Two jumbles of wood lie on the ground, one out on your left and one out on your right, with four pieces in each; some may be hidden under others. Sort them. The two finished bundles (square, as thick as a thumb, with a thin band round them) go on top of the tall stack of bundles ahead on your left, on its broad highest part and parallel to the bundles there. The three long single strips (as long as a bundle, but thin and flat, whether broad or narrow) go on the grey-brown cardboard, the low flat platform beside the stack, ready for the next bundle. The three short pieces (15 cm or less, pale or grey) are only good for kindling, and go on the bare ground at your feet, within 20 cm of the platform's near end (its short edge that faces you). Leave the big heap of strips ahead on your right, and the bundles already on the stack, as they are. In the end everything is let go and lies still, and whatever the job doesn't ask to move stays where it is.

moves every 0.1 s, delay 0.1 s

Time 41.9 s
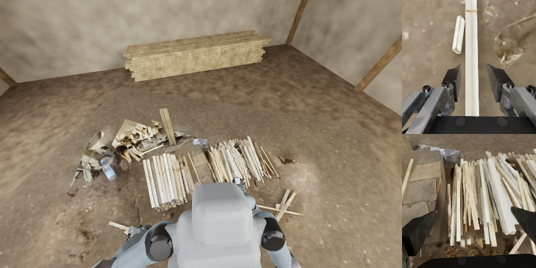C551 R553809378482557580598500522102e600754233 L360854286449585515526499597035e385717224

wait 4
L491512501
L482524503
L479525504
L484521504
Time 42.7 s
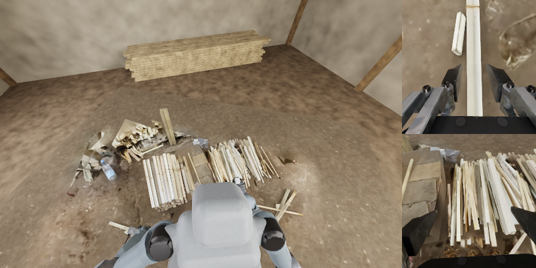C551 R553809378482557580598500522102e600754233 L357860286450585515526499596035e387721225

L490520503
L494516502
L495511502
L497504502500500501465
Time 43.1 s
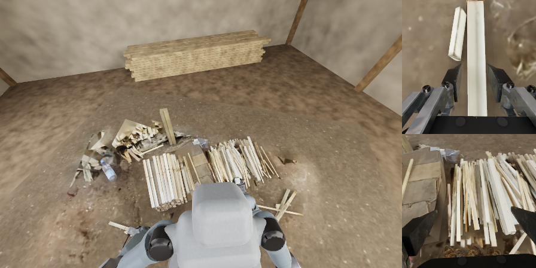C551 R553809378482557580598500522102e600754233 L353867287449585514526499597035e390727226

L499501502500500501465
L500500502500499500476
L500500502500499500477
L500500502500499500477
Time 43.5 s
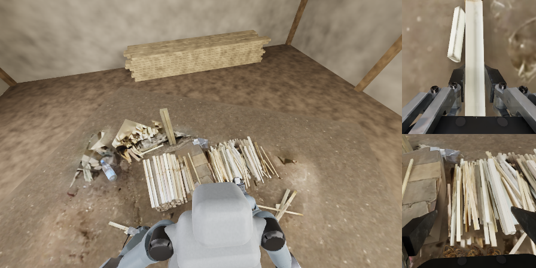C551 R553809378482557580598500522102e600754233 L353868287449585514526500597023e390728226

L500500502500500500477
L500492502
L500485502
L498473502
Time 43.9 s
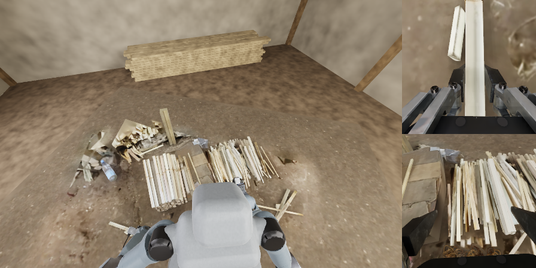C551 R553809378482557580598500522102e600754233 L353867287449585514526500597023e389726226

L498467503
L499461503e488469492
L501459503e488466493
L501474503
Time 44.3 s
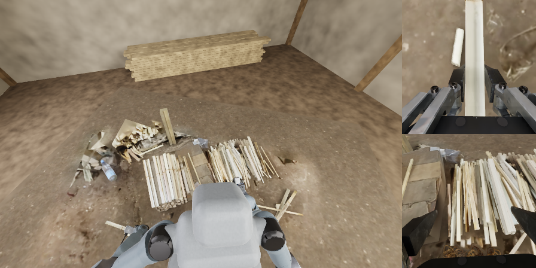C551 R553809378482557580598500522102e600754233 L353852286449585513526500597023e385716224

L500489504
L500498501
L498498502
L498498503
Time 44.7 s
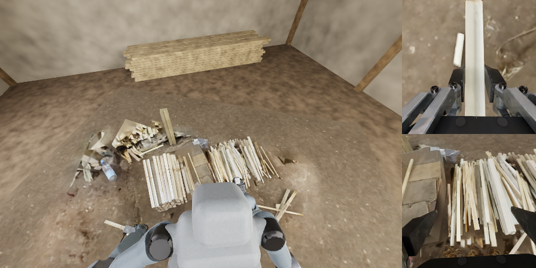C551 R553809378482557580598500522102e600754233 L353850287449585514526500597023e383712224

L498498503
L499499502
L499499502
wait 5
L502481505500502500490
L504463510500505500490
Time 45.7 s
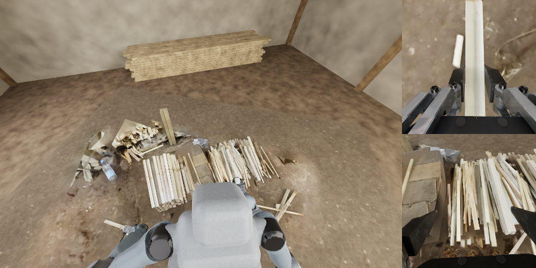C551 R553809378482557580598500522102e600754233 L353847288449585514526500597023e382708225

L507452521501508501490
L512452525500509501490
L515453531500510501490e494469502
L515454534501510501490e501479492
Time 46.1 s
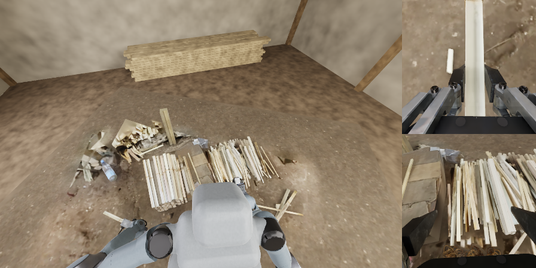C551 R553809378482557580598500522102e600754233 L355830297449584520536500593023e377695228

L515454534501510500490
L514454534501511501490
L513457534501511501490
L513461532501511501490
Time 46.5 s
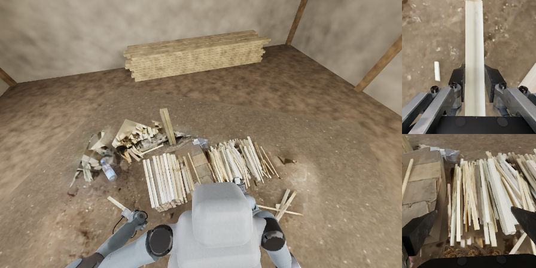C551 R553809378482557580598500522102e600754233 L361811311452583528550500587023e378689225

L511467531502510501490
L511473528501509501490
L511479527501509501490
L513481529501509501490e498504505
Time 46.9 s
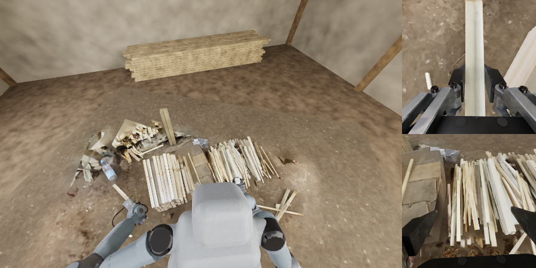C551 R553809378482557580598500522102e600754233 L366799323455582536562499579023e378688223

L513482528501509501490
L514483531502509501490
L515485532501509501490
L515487532501509501490
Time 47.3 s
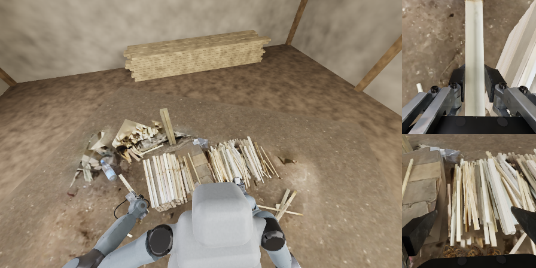C551 R553809378482557580598500522102e600754233 L372792335459581542571499570023e377689227

L517489531501509501490
L519492530501510501490
L520493530501510501490
L522496527501509501490
